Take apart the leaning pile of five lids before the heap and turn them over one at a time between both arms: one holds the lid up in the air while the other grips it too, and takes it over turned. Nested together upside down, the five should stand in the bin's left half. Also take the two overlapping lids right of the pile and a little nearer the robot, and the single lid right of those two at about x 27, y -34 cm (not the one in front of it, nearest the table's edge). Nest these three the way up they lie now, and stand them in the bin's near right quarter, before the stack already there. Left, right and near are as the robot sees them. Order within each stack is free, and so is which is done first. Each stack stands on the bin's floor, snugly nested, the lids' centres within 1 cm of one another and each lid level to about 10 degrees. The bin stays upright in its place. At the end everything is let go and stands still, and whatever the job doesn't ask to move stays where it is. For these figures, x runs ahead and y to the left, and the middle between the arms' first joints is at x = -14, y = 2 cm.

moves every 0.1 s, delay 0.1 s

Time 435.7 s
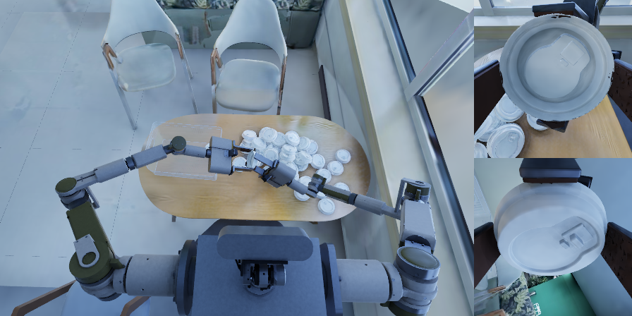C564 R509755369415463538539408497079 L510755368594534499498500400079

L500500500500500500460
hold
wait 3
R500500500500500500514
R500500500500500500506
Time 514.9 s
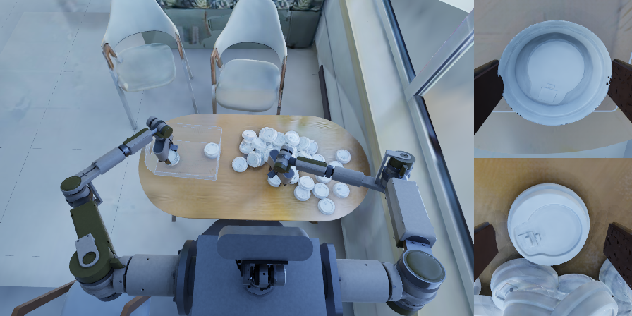C564 R543814371499600503448497585086 L410808400500600500489500401079

R501504500 L500502500
R499504500 L500502500
R500503500 L500502500
R500503500499500500500 L500502500
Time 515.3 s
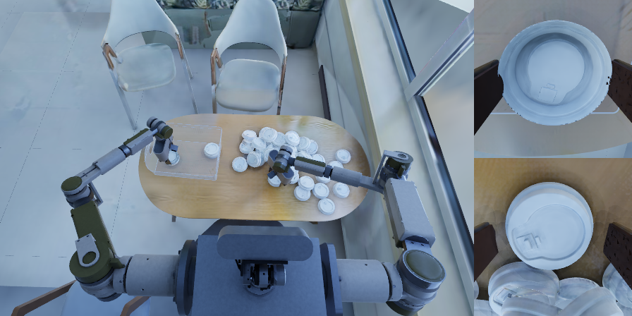C564 R544816371499600502448498585086 L410809400500600500489500401079

R500503500
R500503499 L500502500
R500503499 L500502500
R500502500 L500502500
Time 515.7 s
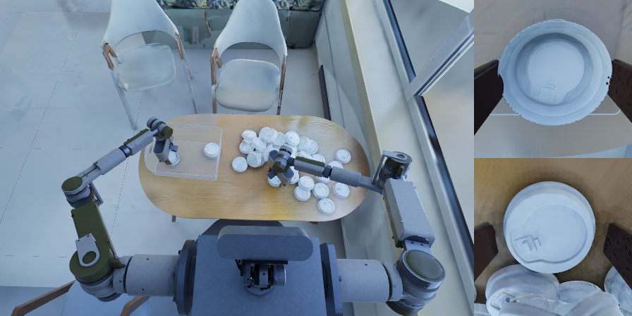C564 R544817371499600501448499585086 L410810400500600500489500401079

R500502500
R500502500 L500502499
R500502500
R500502500 L500502500
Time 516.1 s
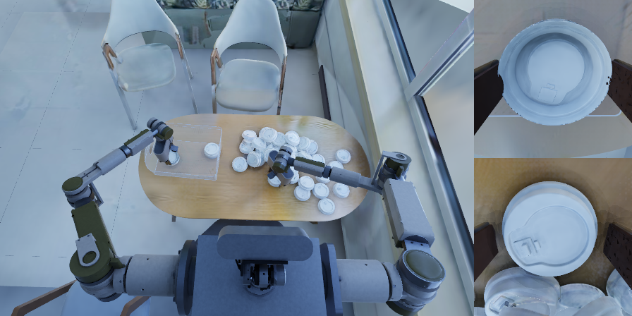C564 R544818371499600501448499586086 L410811400500600500489499401079

R500502500
R500503499 L500501500
R500502500 L500502500
R500502500 L500502500
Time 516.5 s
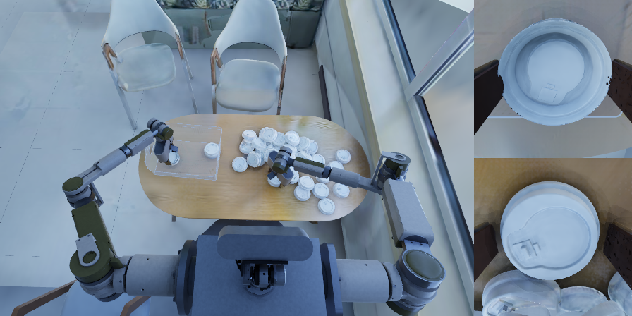C564 R544819371499600501448499585086 L410811400500600500489500401079

R500502500 L500501500
R500502500 L500501500
hold
hold
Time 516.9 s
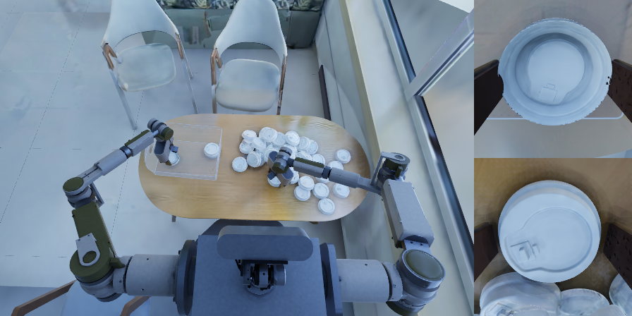C564 R544820371499600501448499586086 L410812400500600500489500401079

hold
hold
R499500500499500500460 L501501500500500500514
R499500500499500500460 L500501500500500500506
R500500500500500500460
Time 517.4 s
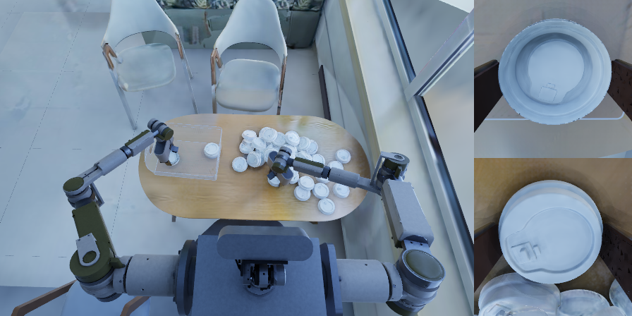C564 R544820371500600501448499585076 L410812400500600500489500401083

R500500499500500500460
R500500500500500500460
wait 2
R498496498 L500495500
R496492497 L500490500
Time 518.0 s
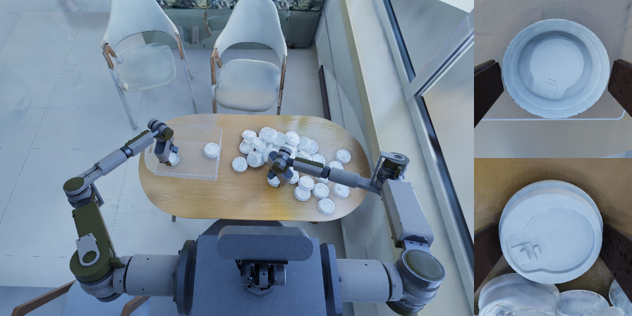C564 R544820371499600501448499585076 L410812400500600499489499401084

R496492498 L501491500
R497494498 L500493501
R498496498 L500495501
R498497499 L500496500
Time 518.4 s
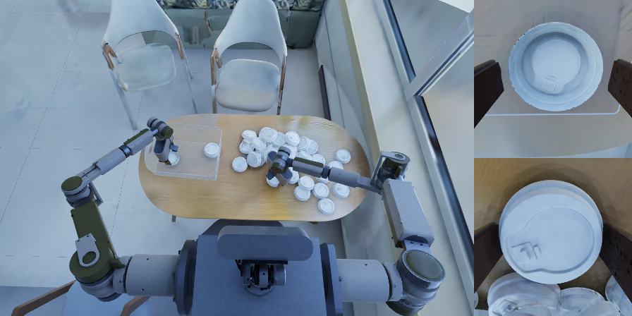C564 R542817370500600501448499585076 L410809400500600500488499401084

L500498500
hold
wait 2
L506495498
L523482493500499499500
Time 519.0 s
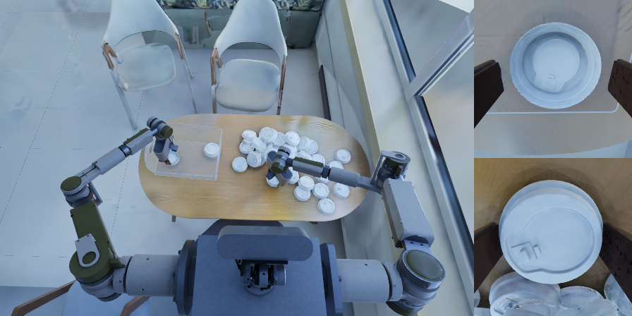C564 R542817370500600501448499585076 L411808400500600499489499401084

L541467486
L551455477500500498500
L554449469
L548450464500501501500
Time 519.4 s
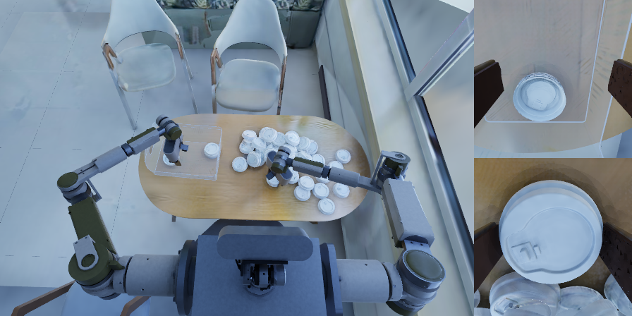C564 R542817370500600501448499585076 L429793391502600499490499400084

L537456463501502502500
L526466469
L514480481501501501500
L504493494
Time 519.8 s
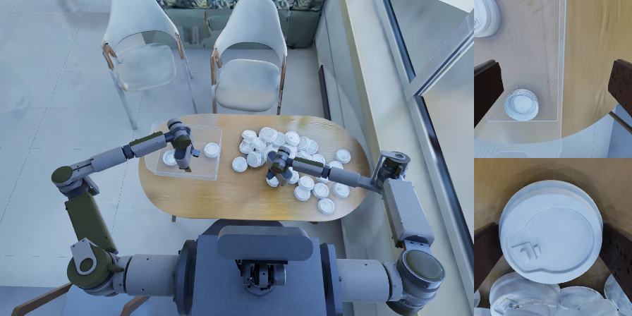C564 R542817370500600501448499585076 L443776376500600499489499401084

hold
hold
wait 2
R499495499 L501500500500500499500
R498489498 L502499500500500498500
